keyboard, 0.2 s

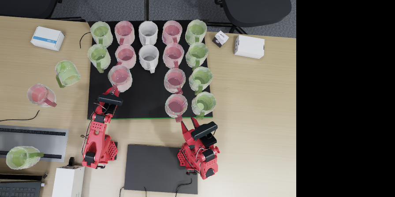R 148 730 98, -32 60 73, -92 -1 -40, 36. L -147 762 239, 17 50 85, 98 1 -21, 11. Camera 919, 0 97 25, 100 0 0

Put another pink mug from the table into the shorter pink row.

L> d3 f18 w2 i2 e1 x11
